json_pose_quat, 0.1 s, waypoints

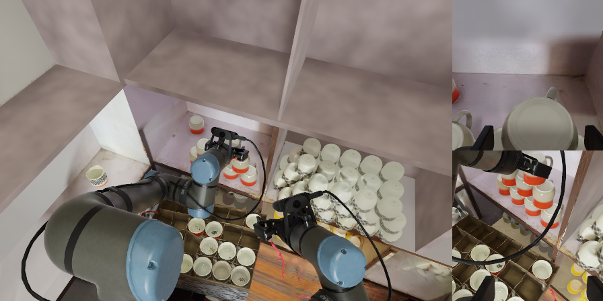R 454 -40 273, 56 43 -71, 61 -80 0, 87. L 726 161 184, 81 -4 -58, -4 -100 0, 87. Camera 80 -20 1002, 59 19 -78, 30 -95 0
{"right": {"position": [0.454, -0.040, 0.273], "rotation": [0.121, -0.876, -0.296, -0.361], "gripper": 0.087}, "left": {"position": [0.726, 0.161, 0.184], "rotation": [0.010, 0.888, -0.018, 0.459], "gripper": 0.087}}

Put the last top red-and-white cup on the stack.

{"right": {"position": [0.453, -0.040, 0.272], "rotation": [0.121, -0.876, -0.296, -0.362], "gripper": 0.088}, "left": {"position": [0.719, 0.163, 0.192], "rotation": [0.010, 0.888, -0.017, 0.459]}}
